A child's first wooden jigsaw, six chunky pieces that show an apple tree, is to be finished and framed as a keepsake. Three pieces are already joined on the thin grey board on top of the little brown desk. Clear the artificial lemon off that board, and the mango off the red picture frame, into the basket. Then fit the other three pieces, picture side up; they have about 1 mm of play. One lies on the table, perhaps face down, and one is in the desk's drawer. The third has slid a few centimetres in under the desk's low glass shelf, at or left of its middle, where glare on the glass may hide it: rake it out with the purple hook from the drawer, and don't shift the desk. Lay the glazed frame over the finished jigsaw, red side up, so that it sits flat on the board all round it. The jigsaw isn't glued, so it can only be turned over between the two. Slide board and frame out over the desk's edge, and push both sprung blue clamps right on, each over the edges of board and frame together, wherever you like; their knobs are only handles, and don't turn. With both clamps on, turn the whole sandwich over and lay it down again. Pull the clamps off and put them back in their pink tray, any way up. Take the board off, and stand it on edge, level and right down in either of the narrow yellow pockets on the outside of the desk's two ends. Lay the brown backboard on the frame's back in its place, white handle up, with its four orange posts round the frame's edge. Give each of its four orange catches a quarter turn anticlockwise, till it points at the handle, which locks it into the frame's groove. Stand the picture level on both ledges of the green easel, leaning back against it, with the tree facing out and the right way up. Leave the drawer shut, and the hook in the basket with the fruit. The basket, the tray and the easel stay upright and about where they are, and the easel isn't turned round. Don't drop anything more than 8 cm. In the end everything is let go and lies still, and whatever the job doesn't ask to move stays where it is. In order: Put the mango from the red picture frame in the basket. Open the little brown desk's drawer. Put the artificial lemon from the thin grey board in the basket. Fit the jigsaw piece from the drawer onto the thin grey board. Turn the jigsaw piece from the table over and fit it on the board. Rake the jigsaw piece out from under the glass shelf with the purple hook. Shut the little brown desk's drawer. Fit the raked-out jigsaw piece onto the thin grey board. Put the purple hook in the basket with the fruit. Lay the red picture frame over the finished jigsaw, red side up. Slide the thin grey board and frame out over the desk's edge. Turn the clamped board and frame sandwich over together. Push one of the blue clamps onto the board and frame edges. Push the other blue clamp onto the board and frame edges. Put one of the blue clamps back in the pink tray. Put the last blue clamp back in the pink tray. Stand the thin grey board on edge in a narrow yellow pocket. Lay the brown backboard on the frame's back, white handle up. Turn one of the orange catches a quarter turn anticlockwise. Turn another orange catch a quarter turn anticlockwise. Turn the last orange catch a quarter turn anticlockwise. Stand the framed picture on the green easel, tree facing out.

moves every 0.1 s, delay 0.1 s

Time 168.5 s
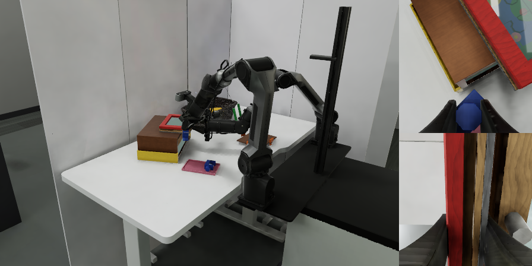C522 R491626586402500517501600500025 L489618554456584532564504577017

R501499497 L495472523500513499490
R500499498 L493472530500516499490
L494482537500515498490
L495491540500512498490
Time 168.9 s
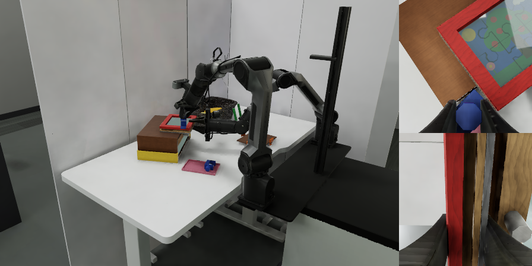C522 R492626586402501518501600500025 L486608563463584539575503567017

L495497543500511498490
L497499532500508499490
L502498533501505500490
L507496537
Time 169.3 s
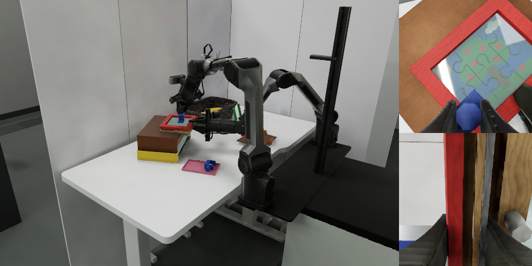C522 R492626586402501518501600500025 L484607575468585542581501559017

L510495544
L507496532
L507496531
L507496534
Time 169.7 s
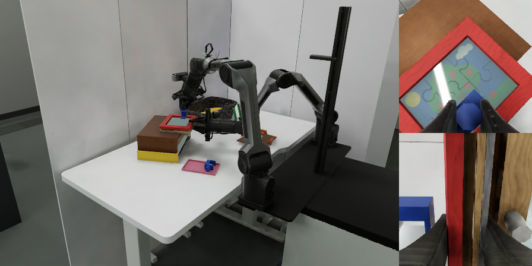C522 R492626586402501518501600500025 L486607587470585544582500557017

L509495541
L508496531
L511499529
L515501531
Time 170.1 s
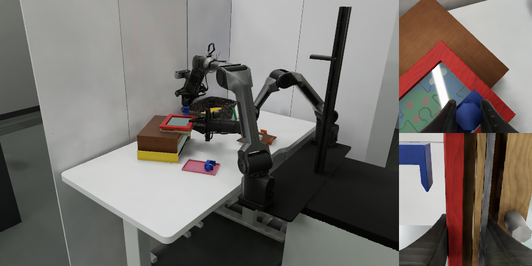C522 R492626586402501518501600500025 L488607599470585543582500557017

L518502534
L520507529501500500490
L518510522
L514511517
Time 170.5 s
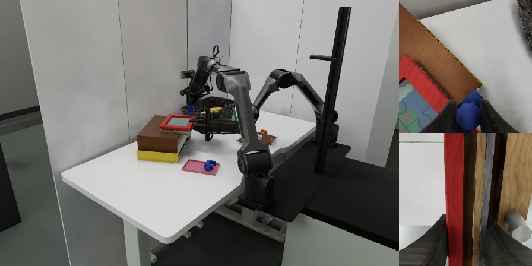C522 R492626586402501518501600500025 L494611609470585543582500557017

L510507514
L507509509
L503506505
L500503503503500502490
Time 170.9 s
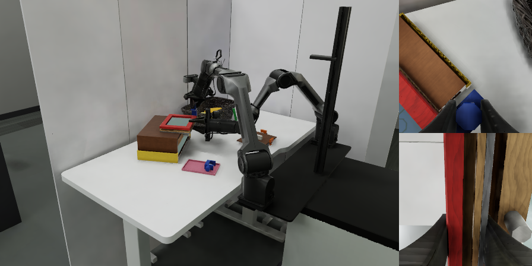C522 R492626586402501518501600500025 L497616612471586542582500557017

L500504501503500502490
L499503501503500502490
L499500501503500502490
L498498501503500502490
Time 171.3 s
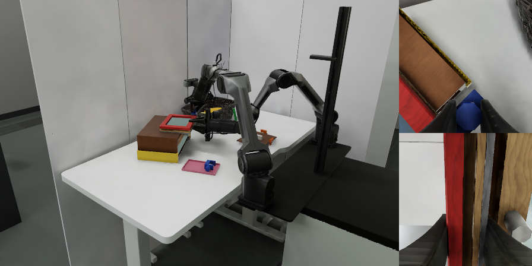C522 R492626586402501518501600500025 L497620611471586542582500557017

L498495501503500502490
L498492501503500502490
L498490501503500502490
L498489501503499501490
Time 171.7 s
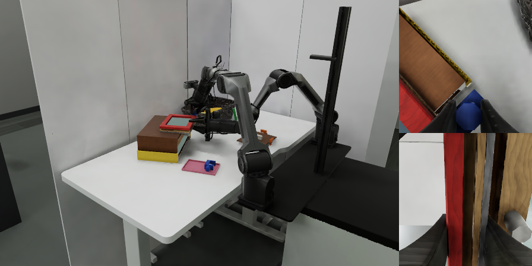C522 R492626586402501518501600500025 L497622611471586542582501557017

L498490501503499501490
L498490501503499501490
L499491501
L499494501
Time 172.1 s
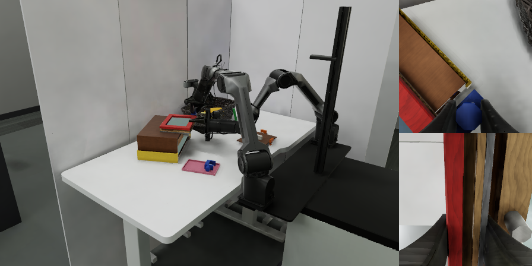C522 R492626586402501518501600500025 L497620611470585543582500557017

hold
hold
hold
L502502498500501500490
L503504497500502500490
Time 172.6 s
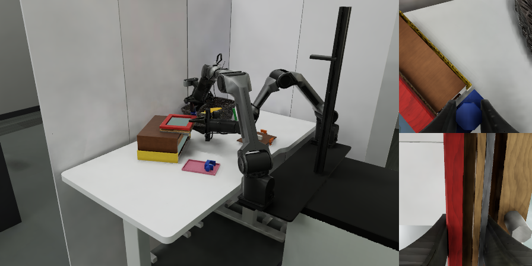C522 R492626586402501518501600500025 L497619611469585544582500557017

L502504495
L501502494
L500500494
L500500494
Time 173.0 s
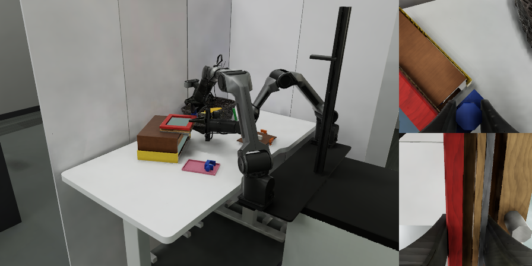C522 R492626586402501518501600500025 L497620610470585544582500557017

L498500490
L498501487
L497501483
L496503480
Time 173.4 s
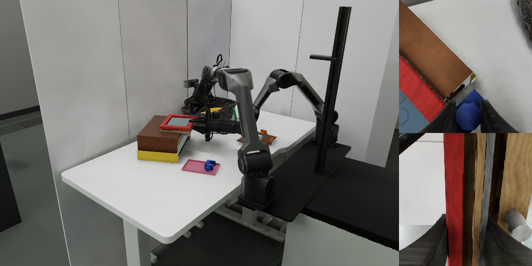C522 R492626586402501518501600500025 L497619607470584545582499557017

L496504478
R500500504 L495504477
R500500506 L496504482497500500490
R500500509 L496505486496500500490
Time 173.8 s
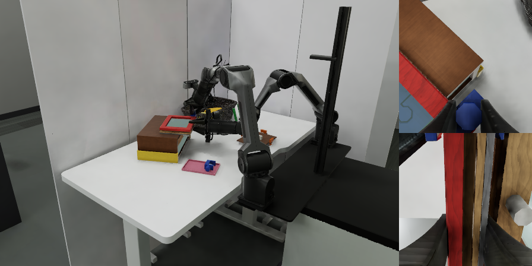C522 R492626582401501515501600501025 L496619602470583547583498556017

R500501511499503501490 L497505489496500500490
R500501510499503501490 L497505490496500500490
R500500509 L497505491496500500490
R500500509 L499505496496500500490
